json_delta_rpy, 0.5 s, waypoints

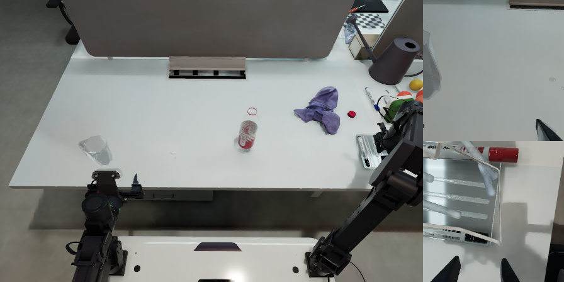R 329 -569 91, 8 -24 -97, -100 -2 -8, 32. L 234 303 104, 95 1 -32, 1 -100 1, 88. Camera -123 20 841, 56 0 -83, 1 -100 1

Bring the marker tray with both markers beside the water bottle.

{"right": {"position": {"x": 0.1, "y": -18.8, "z": -20.9}, "rotation": {"roll": 4.5, "pitch": 5.6, "yaw": -6.2}, "grip": 0.36}}
